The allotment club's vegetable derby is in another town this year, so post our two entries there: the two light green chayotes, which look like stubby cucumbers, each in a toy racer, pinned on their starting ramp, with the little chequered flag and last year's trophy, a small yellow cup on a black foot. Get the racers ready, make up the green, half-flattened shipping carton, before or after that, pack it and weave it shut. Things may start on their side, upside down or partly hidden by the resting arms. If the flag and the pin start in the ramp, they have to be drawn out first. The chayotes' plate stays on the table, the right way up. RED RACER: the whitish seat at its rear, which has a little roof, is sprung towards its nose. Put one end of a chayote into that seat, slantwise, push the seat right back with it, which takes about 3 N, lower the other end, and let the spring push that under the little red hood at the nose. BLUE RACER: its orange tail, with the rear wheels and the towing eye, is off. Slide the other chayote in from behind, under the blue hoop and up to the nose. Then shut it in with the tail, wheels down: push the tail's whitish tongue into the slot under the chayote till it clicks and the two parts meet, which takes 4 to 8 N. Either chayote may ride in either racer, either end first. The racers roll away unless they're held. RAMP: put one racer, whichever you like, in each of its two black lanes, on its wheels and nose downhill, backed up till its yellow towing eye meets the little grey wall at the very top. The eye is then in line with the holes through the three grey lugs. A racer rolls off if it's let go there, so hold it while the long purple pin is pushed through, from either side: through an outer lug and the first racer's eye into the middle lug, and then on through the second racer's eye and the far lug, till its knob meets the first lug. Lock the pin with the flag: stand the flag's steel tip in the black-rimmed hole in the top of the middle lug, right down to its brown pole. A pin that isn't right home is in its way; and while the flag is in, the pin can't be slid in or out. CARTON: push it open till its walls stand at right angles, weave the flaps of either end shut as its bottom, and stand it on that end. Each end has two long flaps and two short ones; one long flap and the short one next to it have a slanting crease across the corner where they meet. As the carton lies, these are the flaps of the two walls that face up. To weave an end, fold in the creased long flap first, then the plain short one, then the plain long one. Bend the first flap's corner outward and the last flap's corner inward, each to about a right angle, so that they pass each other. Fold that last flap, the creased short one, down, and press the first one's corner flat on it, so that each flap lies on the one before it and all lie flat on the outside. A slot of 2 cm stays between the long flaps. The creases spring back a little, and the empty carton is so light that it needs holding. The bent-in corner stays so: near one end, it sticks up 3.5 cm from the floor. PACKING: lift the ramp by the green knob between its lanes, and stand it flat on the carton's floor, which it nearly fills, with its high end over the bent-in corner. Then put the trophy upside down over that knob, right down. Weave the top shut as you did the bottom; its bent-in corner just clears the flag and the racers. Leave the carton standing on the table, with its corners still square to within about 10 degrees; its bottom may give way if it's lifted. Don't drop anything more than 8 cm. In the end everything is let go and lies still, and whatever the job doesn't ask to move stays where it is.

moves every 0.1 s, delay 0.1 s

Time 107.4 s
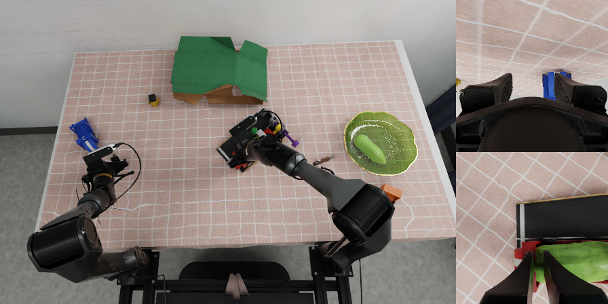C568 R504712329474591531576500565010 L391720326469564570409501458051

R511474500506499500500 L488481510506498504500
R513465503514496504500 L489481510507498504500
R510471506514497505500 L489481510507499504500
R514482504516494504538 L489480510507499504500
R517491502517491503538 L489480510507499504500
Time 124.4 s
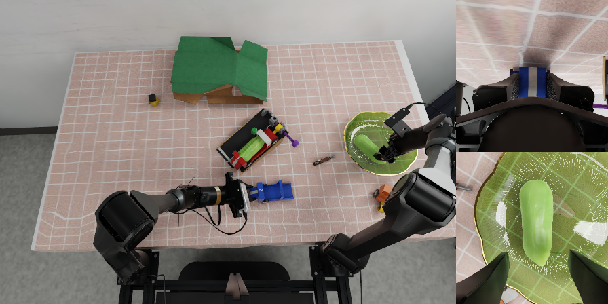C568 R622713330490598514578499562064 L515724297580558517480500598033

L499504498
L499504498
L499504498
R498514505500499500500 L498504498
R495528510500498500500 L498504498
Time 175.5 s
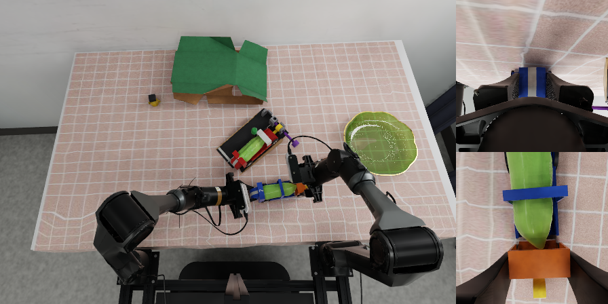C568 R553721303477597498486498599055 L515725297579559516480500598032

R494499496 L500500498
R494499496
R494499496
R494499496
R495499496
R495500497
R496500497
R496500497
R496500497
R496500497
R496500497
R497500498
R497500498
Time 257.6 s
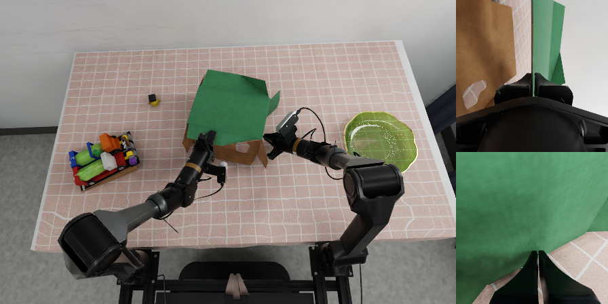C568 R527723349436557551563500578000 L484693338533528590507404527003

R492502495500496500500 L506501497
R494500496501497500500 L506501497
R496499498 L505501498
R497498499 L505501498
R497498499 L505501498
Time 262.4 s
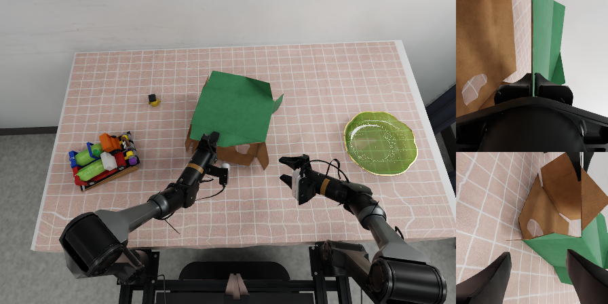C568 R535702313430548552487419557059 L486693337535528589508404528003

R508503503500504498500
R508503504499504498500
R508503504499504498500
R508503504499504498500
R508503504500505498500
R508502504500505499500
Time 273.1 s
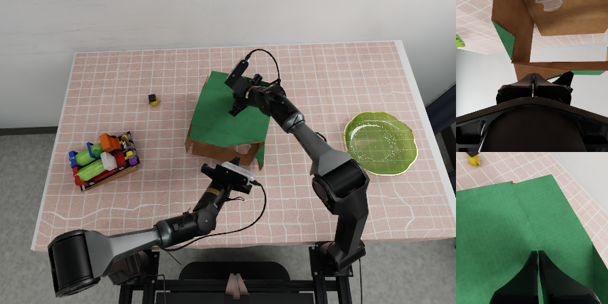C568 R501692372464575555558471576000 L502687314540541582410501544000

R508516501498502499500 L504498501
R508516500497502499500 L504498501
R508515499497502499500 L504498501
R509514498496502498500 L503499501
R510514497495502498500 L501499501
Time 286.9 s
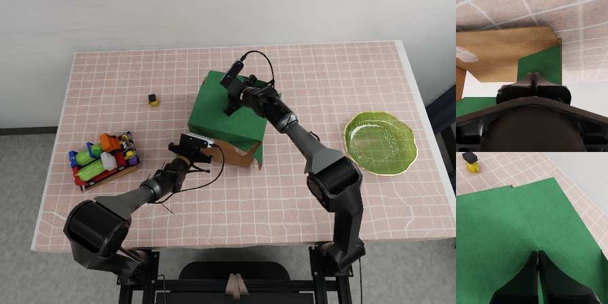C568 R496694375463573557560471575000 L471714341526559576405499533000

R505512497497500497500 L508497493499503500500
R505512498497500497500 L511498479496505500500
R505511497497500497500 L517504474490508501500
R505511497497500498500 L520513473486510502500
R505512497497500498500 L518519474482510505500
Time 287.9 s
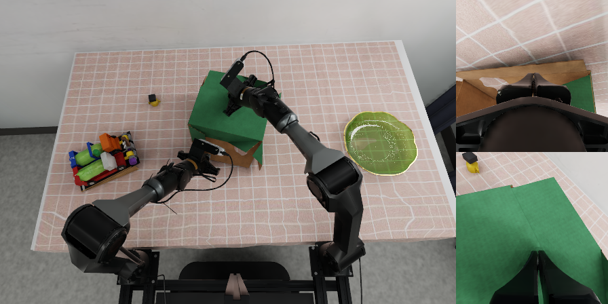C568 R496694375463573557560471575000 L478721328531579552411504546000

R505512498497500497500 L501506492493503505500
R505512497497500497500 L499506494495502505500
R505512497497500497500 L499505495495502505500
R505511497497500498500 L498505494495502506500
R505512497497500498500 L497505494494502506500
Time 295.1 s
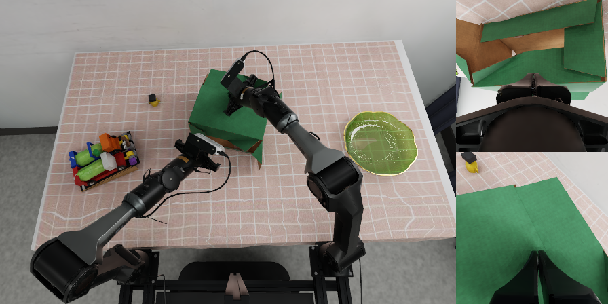C568 R497694375463573558560471575000 L482694329544560567416501554000

R504512497497500497500 L497499501
R504512496496500497500 L497499500
R504511497497500498500 L497499501
R504511497497500497500 L497499501
R504512497497500498500 L497499500
R504512496497500498500 L497499500
R504511497497500498500 L497499500
R504512496496500497500 L497499500
R504512496496500497500 L497499500
R504511497497500498500 L497499500
R504511497497500498500
R504512496497500498500
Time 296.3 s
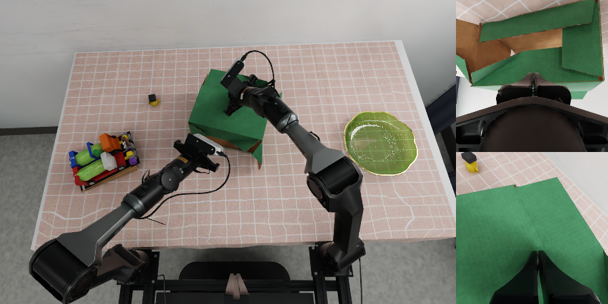C568 R497694375463573558560471575000 L482693328543559568415501553000

R504512497497500497500
R504512497497500497500
R504512496496500498500
R504511496497500498500
R504511497497500498500
R504512497497500497500
R504511497497500497500
R504511497497500498500
R504511497497500498500 L511490504507500496500
R504512497497500497500 L518483508512499494500
R504512496497500497500 L520482507512501493500
R504511496497500498500 L514491504507502495500
R504511497497500498500 L508500501502502499500
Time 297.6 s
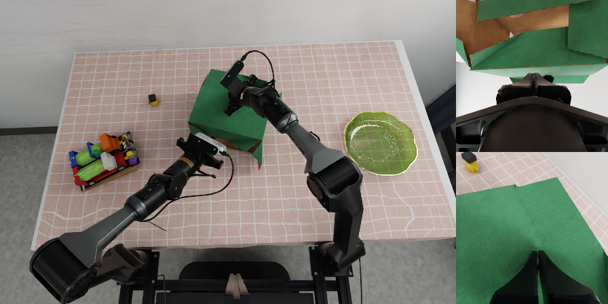C568 R497694375463573558560471575000 L485688331545548575414500552000

R504512497497500497500 L504504500
R504512497497500498500 L503505500
R504511496497500498500 L503505500
R504511497497500498500 L503505500
R504512496496500497500 L503504500
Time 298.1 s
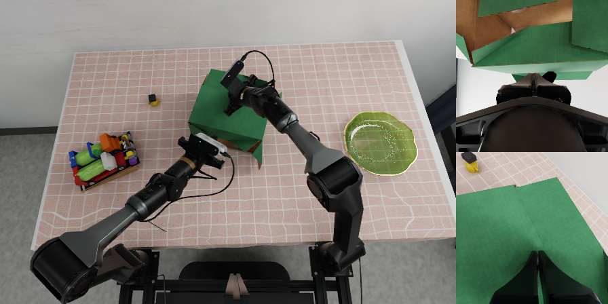C568 R497694375463573558560471575000 L486687331546547575415500553000

R504512496497500498500 L503504500
R504511497497500498500 L503504500
R504511497497500498500 L503504500
R504512496496500497500 L503504500
R504511497497500497500 L503504500
R504511497497500498500 L503503500
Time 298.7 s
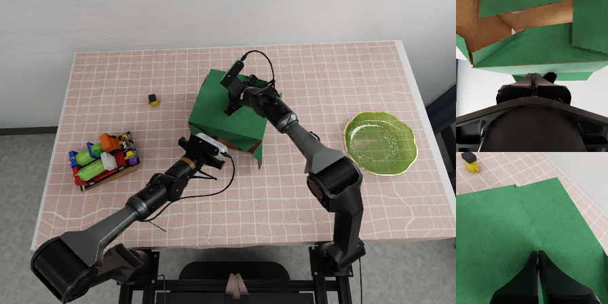C568 R497694375463573558560471575000 L486688331546548575415500553000

R504512497497500498500 L502501500
R504511497497500498500
R504511497497500497500
R504512496497500497500
R504496496497500498500 L504498511
R504481496497500498500 L508497521501500499500
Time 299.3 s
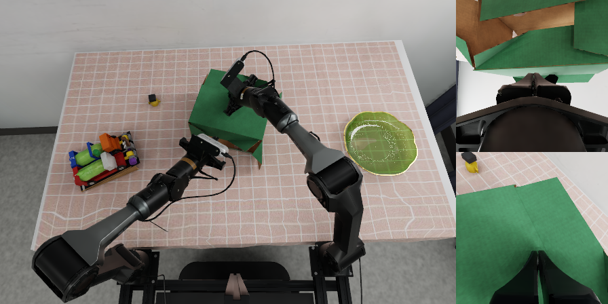C568 R497694375463573557560471575000 L487689331546548574415500553000

R504475496497500498500 L509495524
R503461498 L508495525
R501448502504500502500 L506497526
R501437502506500504500 L505499527
R500449503506500504500 L503499518
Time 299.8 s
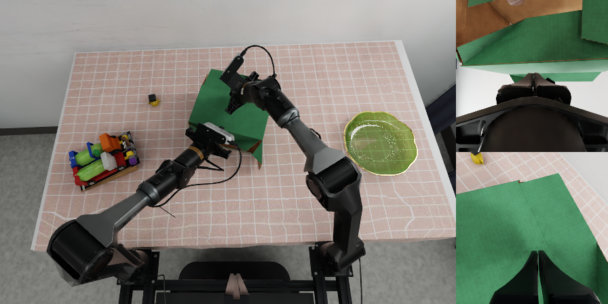C568 R499688372467580551558475577000 L491688340547547575415500553000

R504449498508501505500 L501502513
R508445495510501506500 L500505511
R511436492512501507500 L500508512
R521438493514504508500 L500508510
R530444495515508508500 L500506507
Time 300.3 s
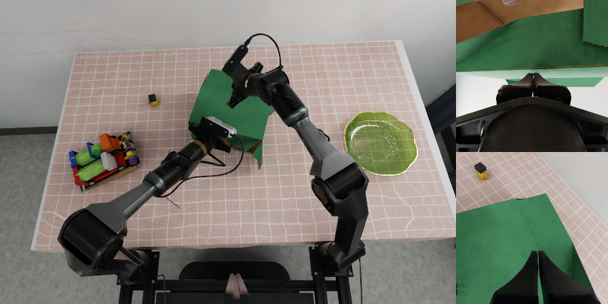C568 R500674369465576555559473576000 L492692344547549574415500553000

R534450499516510508500 L499505505
R538459501517511509500 L499506504
R542466502518512509500 L498509503
R540471502518511509500 L497511501
R538479499518510509500 L497514500
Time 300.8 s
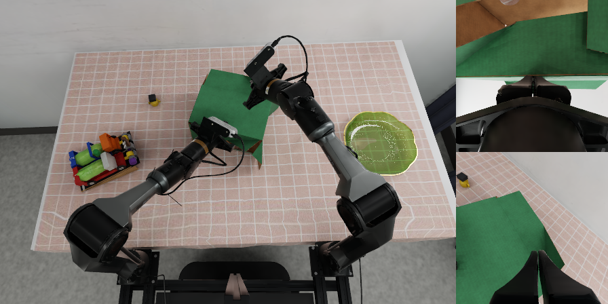C568 R515667366470567568570467564000 L493693346547546575415500553000

R537485495518508509500 L496518499
R537490492518508510500 L496521499
R532493487517505510500 L495524498497500502500
R526496483516502510500 L495527497496500503500
R521498480515500510500 L494531496495500503500
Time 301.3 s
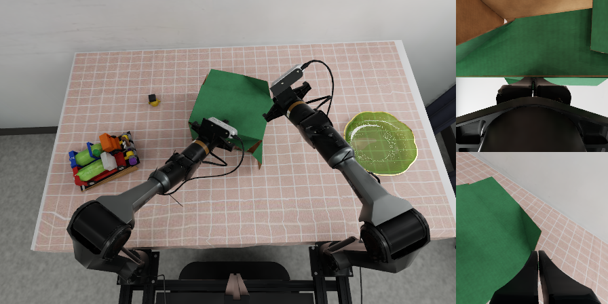C568 R531673361475555580579464550000 L494693347549541577416500554000

R512490487512500509500 L493531495493500504500
R507491484511498509500 L493531495492499505500
R505494479510497509500 L493531494491499505500
R506500472510496510500 L493531494492499505500
R503493481510497508500 L492531494491499505500
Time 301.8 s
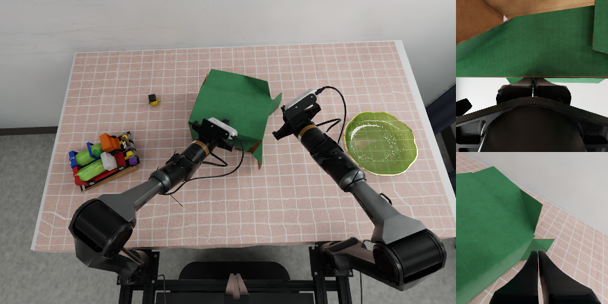C568 R537682351470549582581467549000 L494693348550539578416500554000

R502493482509497508500 L492531494491499505500
R501495479508496509500 L492531494491499505500
R500501472507495510500 L493531493491499505500
R498495480507495509500 L493531493491499505500
R497495480506495509500 L492531494491499505500
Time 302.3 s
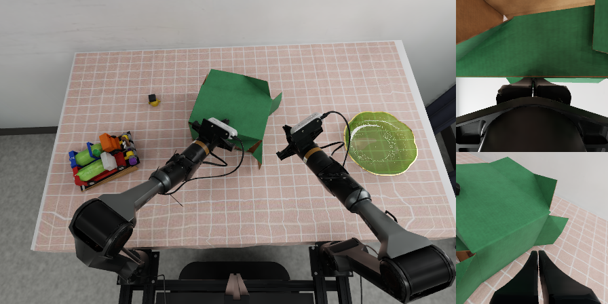C568 R538690340463546581581473552000 L494693348550538578416500554000

R495497477505495511500 L492531494491499505500
R494503471503494511500 L492531494491499505500
R495497480504495509500 L492531494491499505500
R494497480503495509500 L492531494491499505500
R493498478502494510500 L492531493491499505500
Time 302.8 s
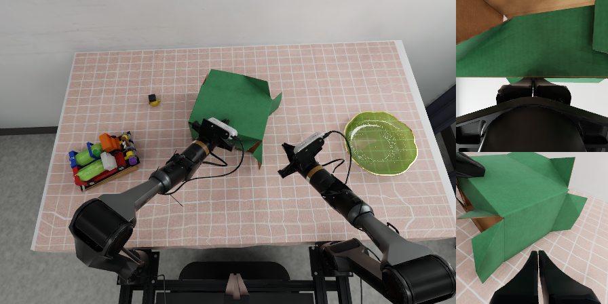C568 R538698329456545578580482557000 L494693348550538578416500554000

R492501476501494511500 L493531493491499505500
R492499480502495510500 L493531494491499505500
R491498489501496508500 L492531494491499505500
R492498497500497507500 L492531494491499505500
R493500501500498505500 L492531494491499505500
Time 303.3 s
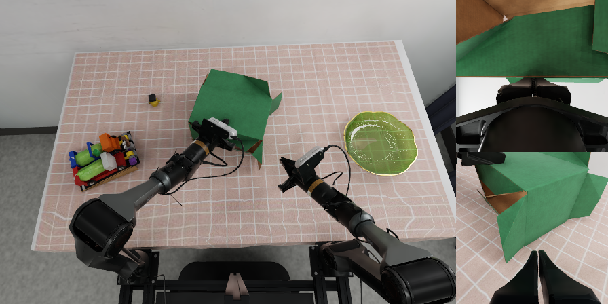C568 R536705320448546572579492561000 L494693348550538578416499554000

R493500501500498505500 L492531493491499505500
R494498502500498504500 L493531494491499505500
R494496503501499504500 L493531493491499505500
R495495503501499504500 L492531493491499505500
R494495503502498504500 L492531494491499505500
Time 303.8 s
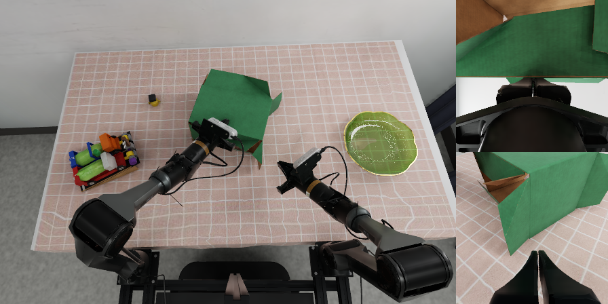C568 R535710319447550568578498562000 L494693348550538578416499554000

R493495503502498505500 L492531494491499505500
R494492504503499504500 L492531494491499505500
R495490504503499504500 L492531494491499505500
R496488504504499504500 L493531493491499505500
R496488504504499504500 L493531493491499505500
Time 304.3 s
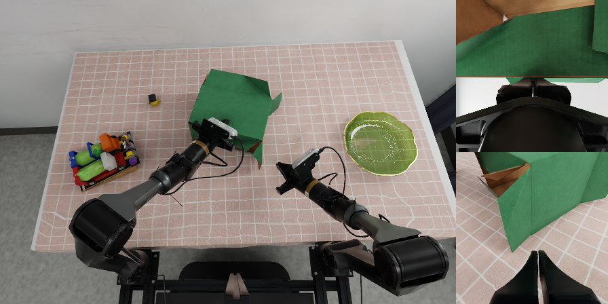C568 R535712319446551567578500563000 L494693348550538578416499554000

R496487505505499503500 L492531494491499505500
R495487504505499503500 L492531494491499505500
R496487504505499503500 L492531494491499505500
R495487504505499503500 L492531493491499505500
R496487504505499503500 L493531493491499505500
R496487504505499503500 L493531494491499505500
R496487504505499503500 L492531494491499505500
R495487504505499503500 L492531494491499505500
R495487504505499503500 L492531494491499505500
R496487504505499503500 L492531493491499505500
R496487504505499503500 L493531493491499505500
R496487504505499503500 L493531493491499505500
R495487504505499503500 L492531494491499505500
R495487504505499503500 L492531494491499505500
R496487504505499503500 L492531494491499504500
R496487504505499503500 L492531494491499504500
R496487504505499503500 L493531493491499505500
R495487504505499503500 L492531493491499505500
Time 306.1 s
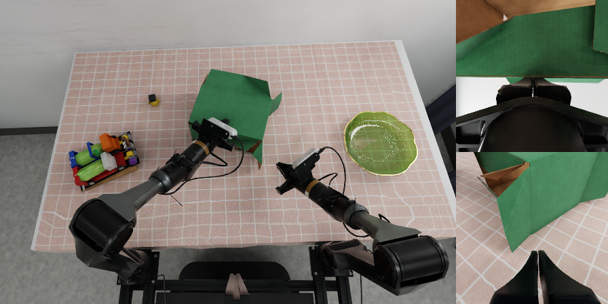C568 R535712319446551567578501563000 L494693348550538578416500554000

R495487504505499503500 L492531493491499505500
R496487504505499503500 L492531494491499505500
R496487504505499503500 L492531493491499505500
R496487504505499503500 L492531493491499505500
R486494503505498503500 L492533493491499505500
R477502503505498503500 L492535492491499505500
R472506510505499503500 L492536492491499505500
R472505518506500504500 L491538492490499505500
R466495516507501504500 L491538492490499506500
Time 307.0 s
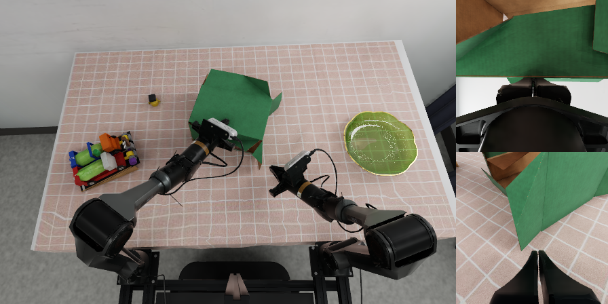C568 R529718318445554564577502564000 L494693348550537578416500554000

R458484512508500505500 L491538492490499506500
R455478516508501505500 L491538492489499506500
R456478522507502504500 L491538492489499506500
R461479532506501504500 L491538492489499506500
R467480539506501504500 L491538491489499506500
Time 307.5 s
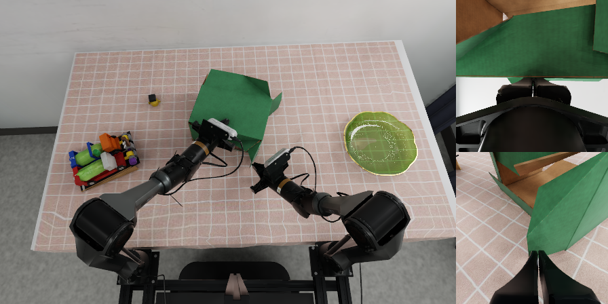C568 R514719322445552565577501564000 L494693348550536578416499554000

R477481542506500504500 L491538491489499506500
R485481542506500504500 L491538492489499506500
R491481532506500504500 L491538492489499506500
R493481522506501505500 L491538491489499506500
R495480514506501505500 L491538491489499506500
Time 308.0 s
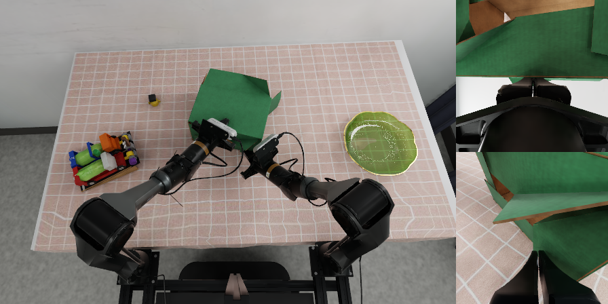C568 R508720333445553565576500565000 L494693348550536579416499554000

R495480513506501505500 L491538491488499506500
R504477501506501505500 L491538491488499506500
R512474488505501505500 L491538491488499506500
R517473482505501505500 L491537491489499506500
R516464482506501505500 L492537491489499506500
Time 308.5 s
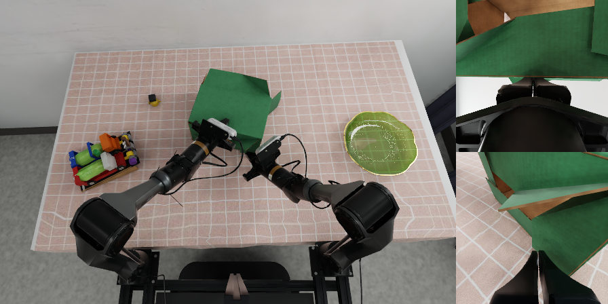C568 R511719330445553565576500565000 L494693348550536579416500554000

R515456486506501505500 L492537491489499506500
R513453489506501505500 L491538491489499506500
R509464493504501504500 L491538491489499506500
R503467497504500503500 L491538491489499506500
R498467500504500503500 L491538491489499506500
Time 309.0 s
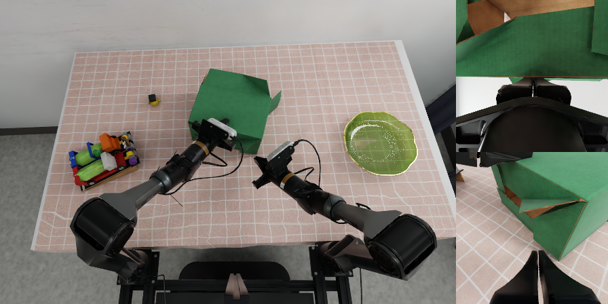C568 R517709322445551566577500564000 L494693348550536579416500554000

R495465502505500504500 L491538491489499506500
R493464504505500504500 L491538491489499506500
R493466504505500505500 L491538491489499506500
R494468504505500505500 L491538491488499506500
R494469504506501505500 L491538491488499506500
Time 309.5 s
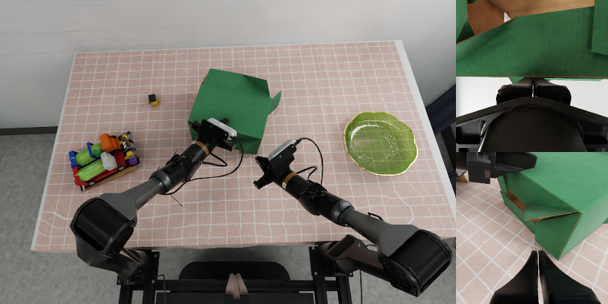C568 R517704321446553565577500564000 L494693348550536579416500554000

R493469505506501505500 L491538491489499506500
R493469505506500505500 L491538491489499506500
R494470506506500505500 L491538491489499506500
R494473505506500505500 L491538491489499506500
R494475505506500505500 L491538491489499506500
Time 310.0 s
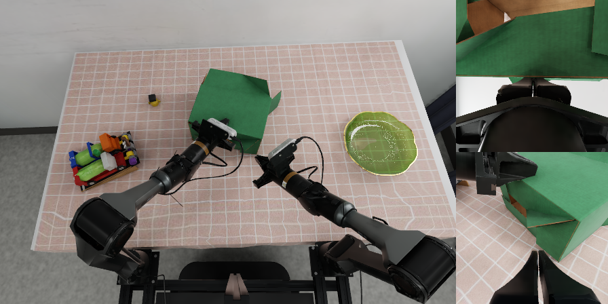C568 R517700320446553565577500564000 L494693348550536579416500554000

R495476506506500505500 L491538491489499507500
R495476506506500505500 L491538491489499507500
R495476506507500505500 L491538491489499506500
R495476506507499505500 L491538491488499506500
R495476506507499505500 L491538491488499506500
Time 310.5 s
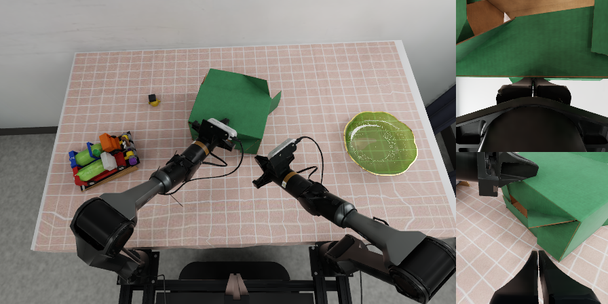C568 R517700320446553565577500564000 L494693348550536579416499554000

R495477506506500505500 L491538491488499506500
R495477506506500505500 L491537491489499506500
R495476507506500505500 L491537491489499506500
R495476507506500505500 L491537491489499506500
R495477507506500506500 L491538491488499506500
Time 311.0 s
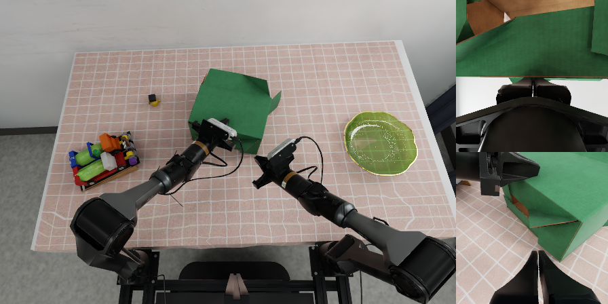C568 R516700320446554565577500564000 L494693348550536579416499554000

R495477506507500505500 L491538491488499506500
R496477506507500505500 L491538491488499506500
R496477507507500505500 L491537491489499506500
R496477506506500505500 L491537491489499506500
R495477506506500505500 L491537491489499506500
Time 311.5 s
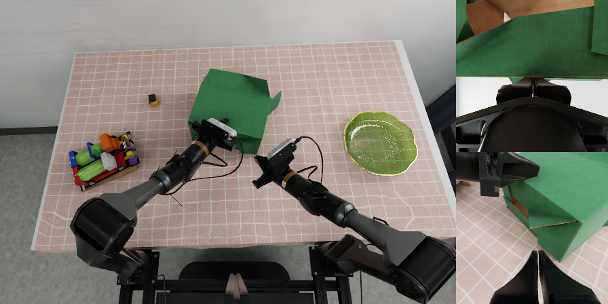C568 R516700320446554565577500564000 L494693348550536579416500554000

R495477506507500505500 L491538491489499506500
R495477506507500505500 L491538491489499506500
R496477506507500505500 L491538491488499506500
R496477506506500506500 L491538491488499506500
R495477506506500506500 L491538491488499506500
